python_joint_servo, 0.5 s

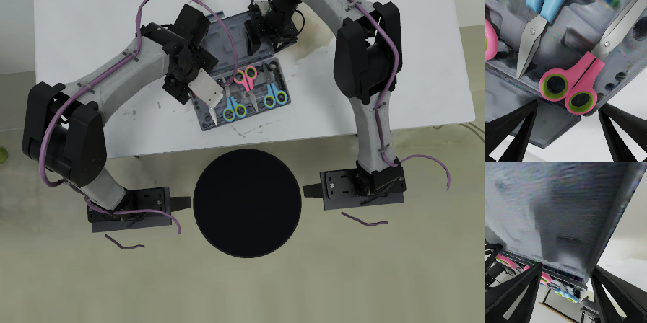R joints 23 135 114 -77 -23 10, 365 -82 79, -27 31 -91, 15 -92 -36, 67. L joints -35 108 74 -49 2 100, 301 96 76, 8 -10 -99, -70 70 -13, 83. Camera -3 -6 851, 11 1 -99, -10 -100 -2
right.servo_j([0.403, 2.353, 1.995, -1.347, -0.403, 0.179])
right.gripper.move(0.067)
left.servo_j([-0.606, 1.886, 1.296, -0.857, 0.032, 1.754])
left.gripper.move(0.083)

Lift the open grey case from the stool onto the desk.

right.servo_j([0.411, 2.567, 2.267, -1.430, -0.548, 0.132])
right.gripper.move(0.066)
left.servo_j([-0.557, 2.046, 1.413, -0.670, 0.112, 1.815])
